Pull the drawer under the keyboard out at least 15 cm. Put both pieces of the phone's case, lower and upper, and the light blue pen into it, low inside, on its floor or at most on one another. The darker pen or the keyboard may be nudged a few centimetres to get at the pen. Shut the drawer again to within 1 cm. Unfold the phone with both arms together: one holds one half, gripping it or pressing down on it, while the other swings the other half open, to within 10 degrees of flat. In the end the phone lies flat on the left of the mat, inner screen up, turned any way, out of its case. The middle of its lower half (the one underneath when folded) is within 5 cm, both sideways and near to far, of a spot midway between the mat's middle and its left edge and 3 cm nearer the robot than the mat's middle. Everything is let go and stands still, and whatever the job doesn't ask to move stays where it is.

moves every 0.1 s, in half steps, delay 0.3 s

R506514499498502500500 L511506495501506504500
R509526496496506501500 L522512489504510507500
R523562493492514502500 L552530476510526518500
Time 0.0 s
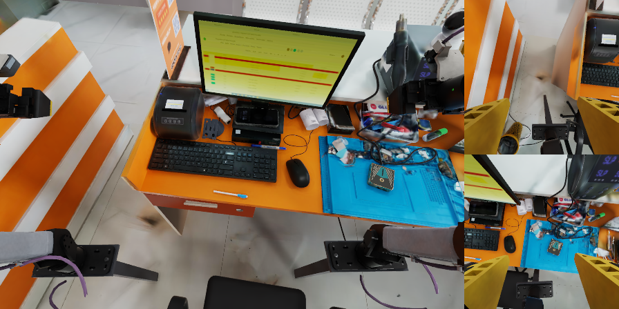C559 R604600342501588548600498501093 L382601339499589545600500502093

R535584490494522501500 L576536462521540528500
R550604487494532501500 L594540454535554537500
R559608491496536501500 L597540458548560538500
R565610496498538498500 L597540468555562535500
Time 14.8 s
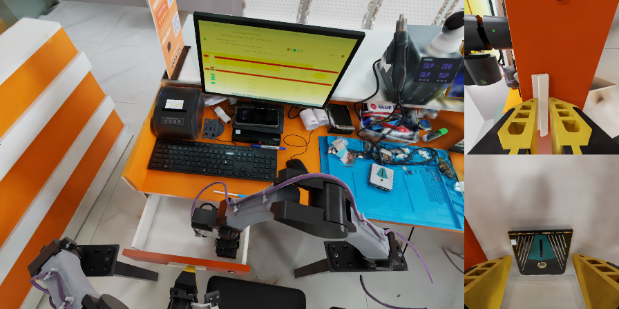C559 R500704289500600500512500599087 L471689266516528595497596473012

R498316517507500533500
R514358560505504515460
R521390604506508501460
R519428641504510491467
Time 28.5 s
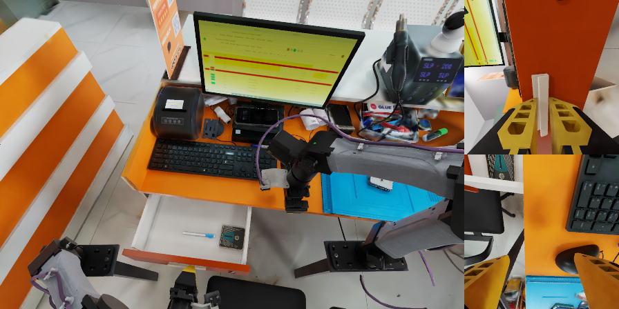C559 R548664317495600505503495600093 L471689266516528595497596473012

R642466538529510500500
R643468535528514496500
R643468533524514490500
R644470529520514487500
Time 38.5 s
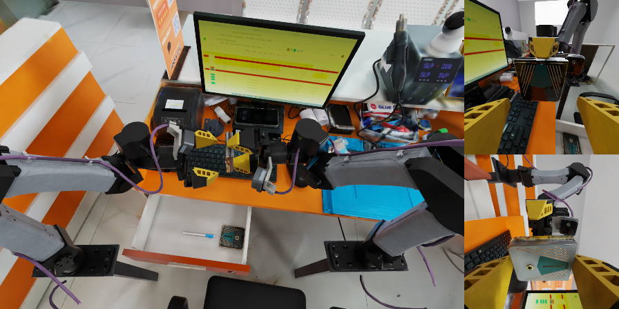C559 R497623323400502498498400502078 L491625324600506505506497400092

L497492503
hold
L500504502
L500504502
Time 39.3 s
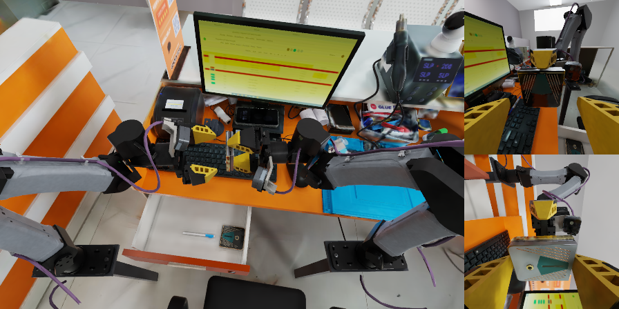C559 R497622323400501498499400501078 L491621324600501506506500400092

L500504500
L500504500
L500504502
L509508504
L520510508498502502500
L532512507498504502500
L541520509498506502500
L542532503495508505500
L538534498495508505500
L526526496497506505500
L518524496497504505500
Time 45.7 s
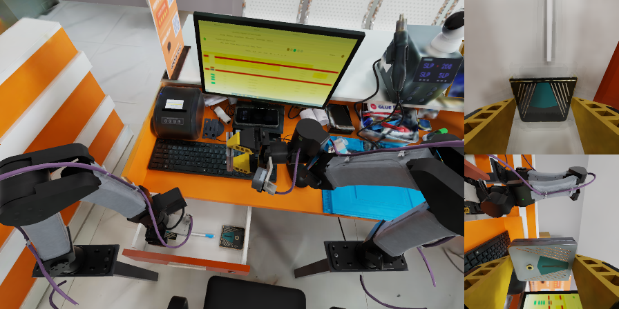C559 R497622323400501498499400501078 L445704297503600501488501401075

L484502493497500507490
L484502493497500507490
L484502493497500507490
L484502493497500507490
L484502493497500507490
L484502493497500507490
L486500493497500507490
L488500492497500505490
L490500494
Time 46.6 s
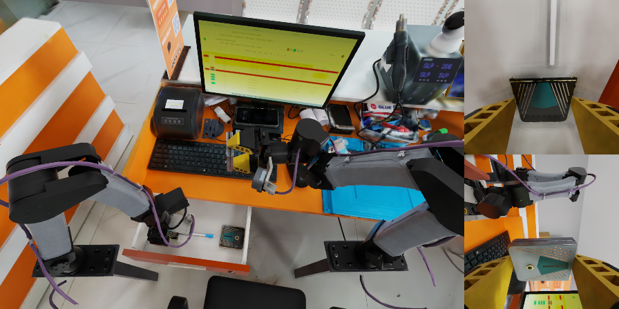C559 R497622323400501498499400501078 L446705298502600501488501401075

L495500497
L495500497
hold
hold
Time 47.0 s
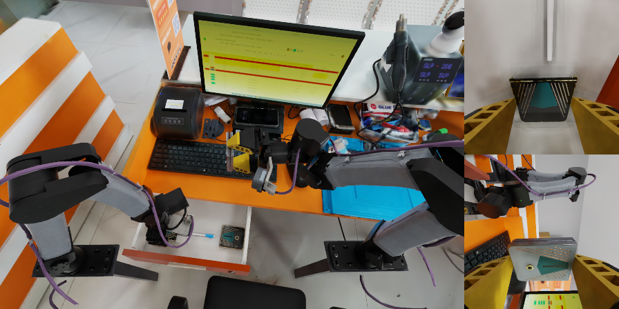C559 R497622323400501498499400501078 L444705297500600500488500401075

hold
L498500498500500500514
L498500498500500500513
L498500498500500500509
hold
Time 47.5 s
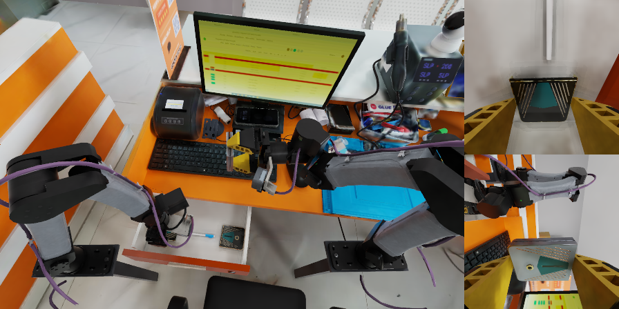C559 R497622323400501498499400501078 L444705297500600500488500401077

hold
hold
L502490500501500496500
L502478502503500493500
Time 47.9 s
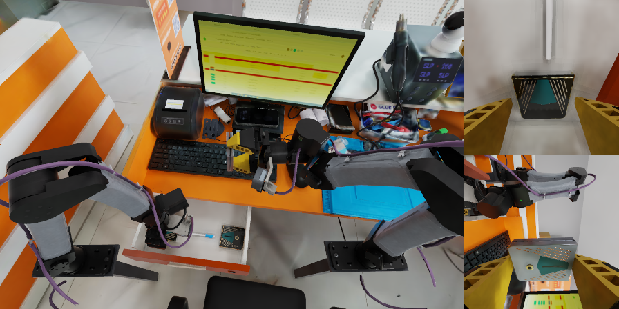C559 R497622323400501498499400501078 L444705297500600500488500401086

L507450503510500481500
L514422507516500470500
L516402509520500461500
L519398510523500458500
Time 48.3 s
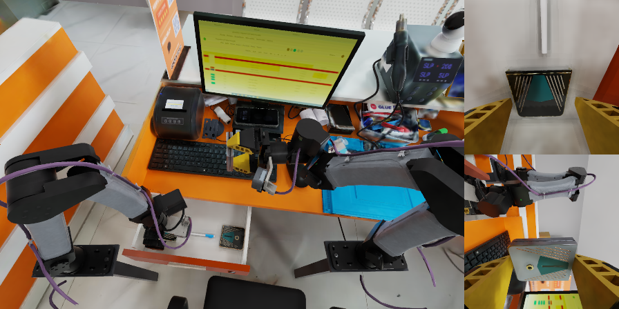C559 R497622323400501498499400501078 L442704296500600500488500401086

L514392507521502465500
L512386506516502470500
L512368506509498477500
L507356505504494481500
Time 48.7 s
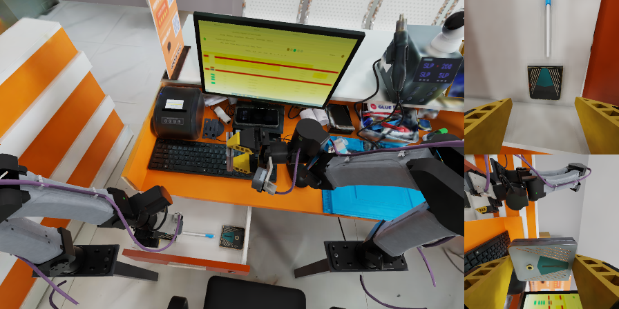C559 R497622323400501498499400501079 L444687297522597512489515402086

L529352518501484461507
L546356531502476438507
L562376537498472416500
L583384543496474402500
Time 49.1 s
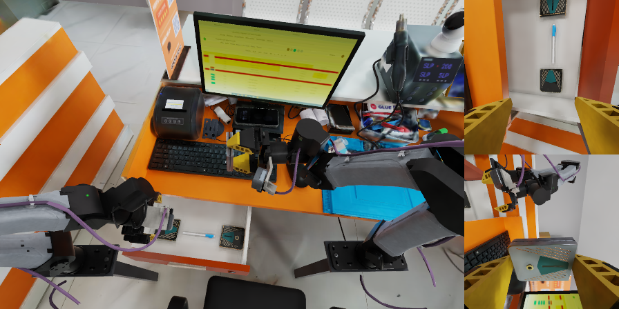C559 R497622323400501498499400501079 L445670298532593518492522403088

L604386552496480392500
L618376558495488388500
L628354566497498388500
L630338569502506389500
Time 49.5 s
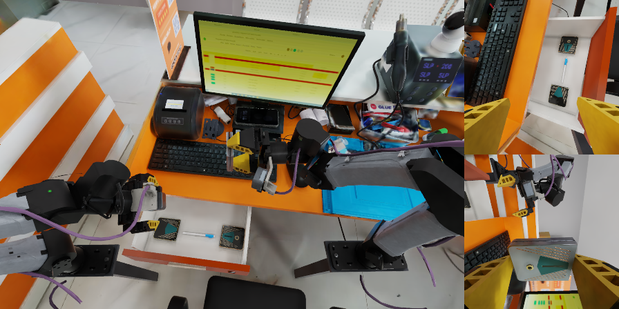C559 R497622323400501498499400501079 L451655304559576526517520404092

L626328566504516392500
L619320563509524395500
L615314556515532402500
L612302553522536407500
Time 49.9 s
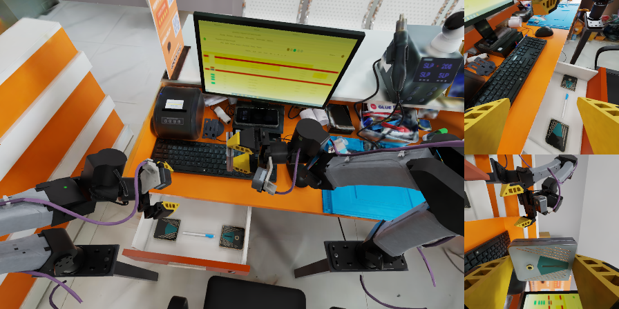C559 R497622323400501498499400501079 L463648313581553526528505404092

L609312537527538420500
L599336521528536434500
L575372504524530452500
L554400494521522465500
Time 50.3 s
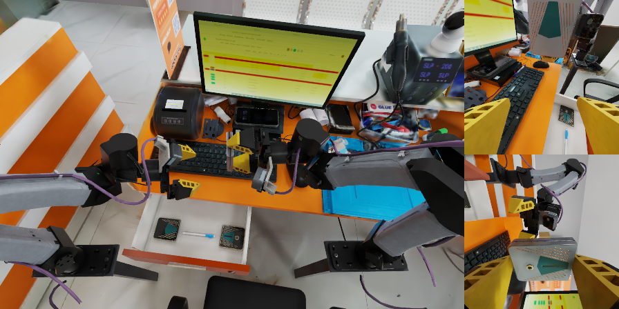C559 R497622323400501498499400501079 L481635324597521516518491402092

L534418486518518471500
L522428489517512476500
L515434495516510478500
L513438495514508480500
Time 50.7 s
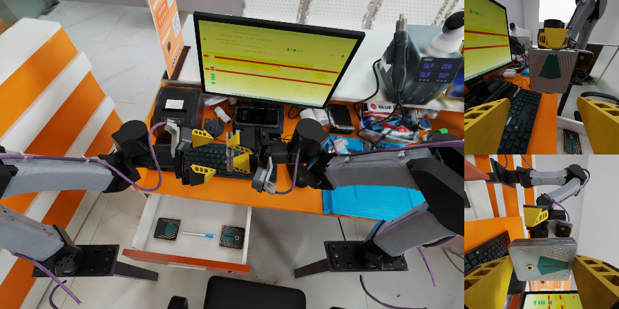C559 R497622323400501498499400501079 L490627325599509508508494401092

L513438495514508480500
L514438497514508480500
L512446497513506483500
L507460496511504487500
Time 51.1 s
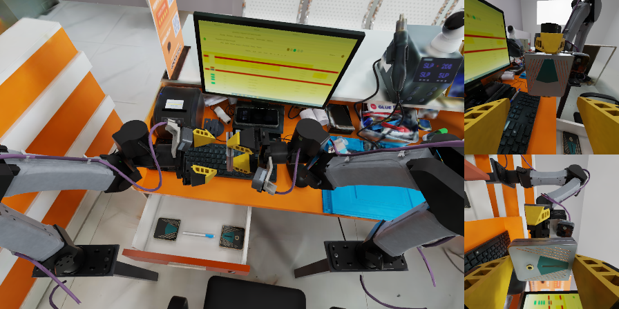C559 R497622323400501498499400501079 L490626325599507507507494400092

L503478497506502492500
L502490498503500495500
L500494502
hold
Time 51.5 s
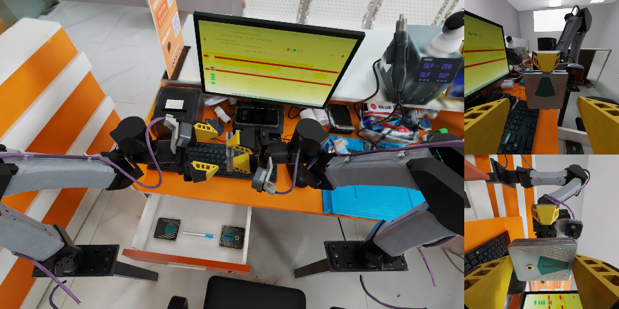C559 R497622323400501498499400501079 L491620325600501504504498400092

hold
L498504502
L498504502
L498504502
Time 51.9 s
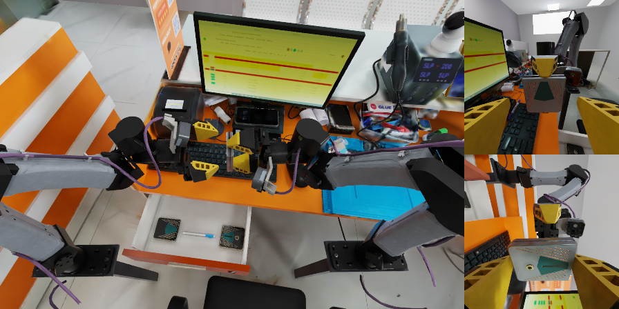C559 R497623323400501498499400501079 L492619325600498504504499400092

L498504502
L498504502
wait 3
L512502499498502502500
L526500498
L536498498499504504500
L539498499499504504500
L524504505
L512510506
L503512505497498505500
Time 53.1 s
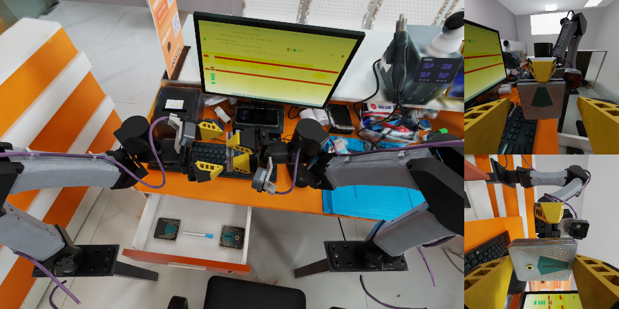C559 R497623323400501498499400501079 L496617323600498500500500400092

L503510505
L503510505
L503508505
L503506503
